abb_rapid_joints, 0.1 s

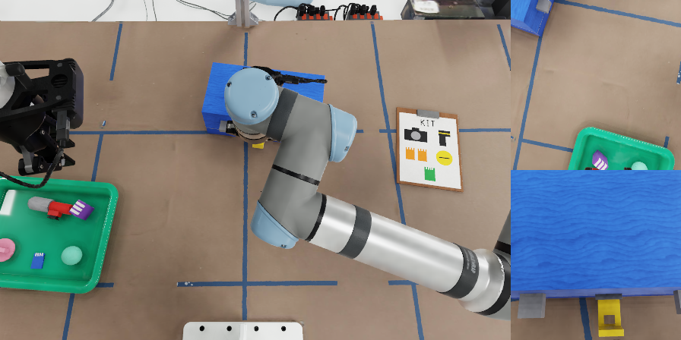R joints 32 -39 87 -94 96 76, 525 -28 131, 27 -4 -96, -14 -99 0, 0. L joints -49 -121 -133 -51 -122 27, 398 281 333, 0 0 -100, -98 -17 0, 30. Camera 186 -24 821, 35 0 -94, 0 -100 0
T_ROB_R: MoveAbsJ [32.2,-39.1,87.2,-94.3,96.4,76.3], vmax, fine, tool0;
T_ROB_R: g_MoveTo 0.5;
T_ROB_L: MoveAbsJ [-49.0,-120.8,-132.8,-50.9,-121.6,27.1], vmax, fine, tool0;
T_ROB_L: g_MoveTo 30.2;

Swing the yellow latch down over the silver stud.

T_ROB_R: MoveAbsJ [32.0,-39.3,84.2,-91.1,96.3,76.4], vmax, fine, tool0;
T_ROB_R: g_MoveTo 0.0;
T_ROB_L: g_MoveTo 30.0;
